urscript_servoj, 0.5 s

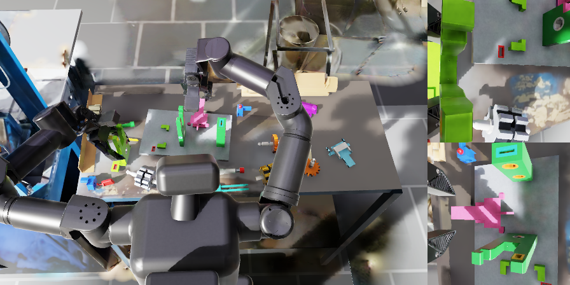R joints 62 -162 -72 -74 -5 -30 77, 534 -26 195, 26 -2 -97, 11 99 1, 49. L joints -93 79 -97 -110 31 17 -69, 397 262 53, -6 -49 -87, -99 12 0, 72. Camera -323 -65 1276, 52 -1 -85, -2 -100 0
servoj([1.0769, -2.8219, -1.2587, -1.2922, -0.0844, -0.5274, 1.3505]) # right
rq_move(134) # right
servoj([-1.6170, 1.3722, -1.6993, -1.9223, 0.5423, 0.2908, -1.1962]) # left
rq_move(77) # left

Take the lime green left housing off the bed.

rq_move(132) # right
servoj([-1.6080, 1.3780, -1.7048, -1.9323, 0.5400, 0.2915, -1.1706]) # left
rq_move(112) # left
